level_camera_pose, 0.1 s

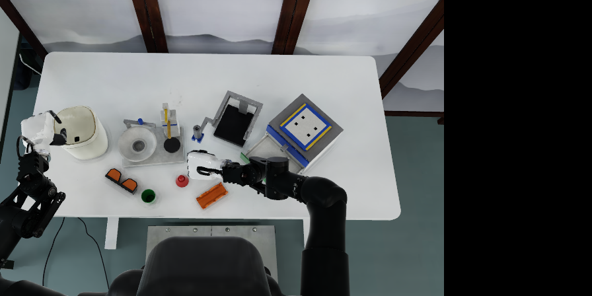R -48 1131 359, 0 100 0, -100 0 2, 8, tips -54 130 174, -62 165 192, -61 125 142, -81 131 131, -100 135 121. L -454 979 446, 33 77 55, -40 -41 82, 15, tips 44 113 194, 51 159 205, 49 121 147, 71 121 140, 92 120 134. Camera 1165, 1 93 36, 100 -1 0
R488783340500600500400500502008t500500500i500500500m500500500r500500500l500500500 L386745361533577555460459582015t500500500i500500500m500500500r500500500l500500500

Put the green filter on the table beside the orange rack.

R488785339500600500400500502000t500499500 L386745362533577555460459582014
